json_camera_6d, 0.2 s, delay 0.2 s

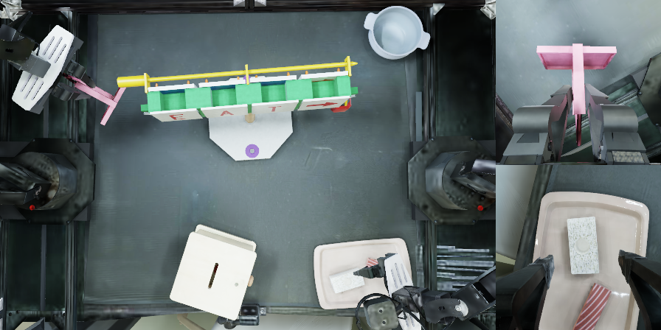R 246 265 759, -51 18 84, -25 -97 6, 58. L -316 -149 698, 23 9 97, -53 84 4, 11. Camera 862, -1 -4 -100
{"right": {"position": [0.246, 0.265, 0.759], "rotation": [-0.821, 0.185, -0.540, -0.254, -0.966, 0.056], "gripper": 0.058}, "left": {"position": [-0.316, -0.149, 0.698], "rotation": [0.814, 0.527, -0.245, -0.533, 0.845, 0.045], "gripper": 0.011}}

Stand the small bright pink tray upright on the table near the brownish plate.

{"right": {"position": [0.258, 0.263, 0.778], "rotation": [-0.824, 0.219, -0.522, -0.278, -0.960, 0.036], "gripper": 0.059}, "left": {"position": [-0.299, -0.076, 0.632], "rotation": [0.532, 0.823, -0.200, -0.846, 0.506, -0.168], "gripper": 0.000}}
